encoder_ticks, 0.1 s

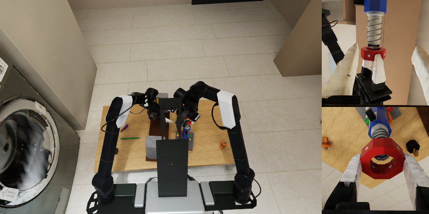R joints 52 110 -118 78 -24 -91, 309 -101 559, 0 3 -100, 66 75 2, 50. L joints -32 116 -103 33 -46 -111, 354 -11 527, -22 -84 -50, 97 -24 -4, 69. Camera -189 39 1439, 56 1 -83, -3 -100 -3
2634,3296,710,2931,1778,1014,50,1685,3372,881,2424,1521,783,69

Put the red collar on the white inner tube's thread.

2631,3299,710,2930,1783,1014,9,1685,3372,881,2424,1521,783,70
